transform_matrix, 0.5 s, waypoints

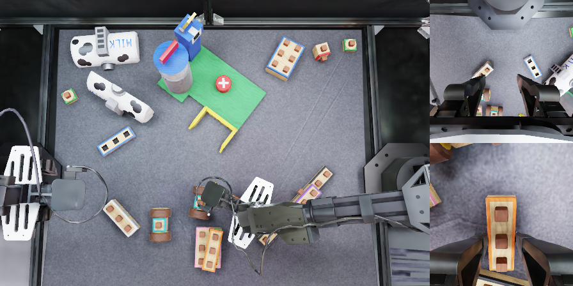R -63 -90 19, 0 0 -100, 91 -41 0, 31. L -11 307 201, -1 -4 -100, 100 0 -1, 53. Camera 2 -9 844, 12 0 -99, 0 -100 0
right matrix: 0.414 0.910 -0.001 -0.063 0.910 -0.414 0.002 -0.090 0.002 -0.002 -1.000 0.019; gripper: 0.031
left matrix: -0.001 1.000 -0.005 -0.011 0.999 0.001 -0.038 0.307 -0.038 -0.005 -0.999 0.201; gripper: 0.053

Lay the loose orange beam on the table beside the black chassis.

right matrix: 0.416 0.909 -0.003 -0.064 0.909 -0.416 -0.001 -0.092 -0.002 -0.002 -1.000 0.017; gripper: 0.054
left matrix: 0.005 1.000 0.002 -0.010 1.000 -0.005 -0.010 0.306 -0.010 0.002 -1.000 0.197; gripper: 0.054
